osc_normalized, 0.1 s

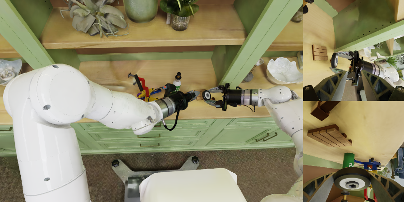R 520 -256 84, 35 82 -45, -93 34 -9, 56. L 457 -156 198, 48 -82 -31, -21 -46 86, 23. Camera 85 53 809, 50 -2 -87, -5 -100 0

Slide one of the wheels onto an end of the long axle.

[0.000, 0.000, 0.000, 0.000, 0.000, 0.000, 0.66, 0.028, -0.033, -0.083, 0.007, -0.015, 0.001, 0.46]
